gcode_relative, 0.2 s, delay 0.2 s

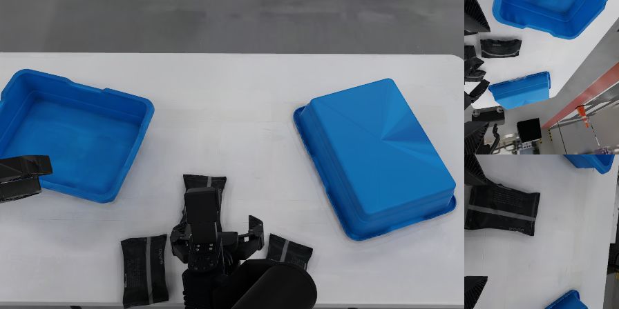R 404 15 61, 68 0 -73, 9 -99 9, 107. L 404 259 236, 45 -79 -41, -8 -49 87, 107. Camera 129 -21 845, 46 2 -89, 5 -100 0

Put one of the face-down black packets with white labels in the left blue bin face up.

T1 G91 G1 X-1.6 Y8.8 Z-2.0 A1.0 B1.1 C-1.1 S106.1
T2 G91 G1 X-0.1 Y-0.1 Z-1.3 A-0.1 B1.4 C0.9 S106.5
